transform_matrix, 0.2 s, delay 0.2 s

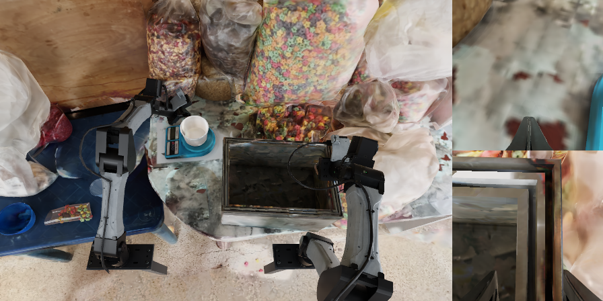R 255 -365 183, 54 0 -84, -1 -100 -1, 46. L 564 122 39, 29 -70 -66, -94 -34 -5, 0. Camera -96 -22 943, 47 -2 -88, 0 -100 2
right matrix: 0.842 -0.006 0.539 0.255 -0.009 -1.000 0.003 -0.365 0.539 -0.008 -0.842 0.183; gripper: 0.046
left matrix: 0.188 -0.939 0.287 0.564 -0.630 -0.339 -0.699 0.122 0.754 -0.049 -0.655 0.039; gripper: 0.000

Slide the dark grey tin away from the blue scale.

right matrix: 0.841 -0.012 0.541 0.253 -0.016 -1.000 0.003 -0.363 0.541 -0.011 -0.841 0.184; gripper: 0.047
left matrix: 0.206 -0.950 0.235 0.553 -0.642 -0.313 -0.700 0.109 0.739 -0.006 -0.674 0.013
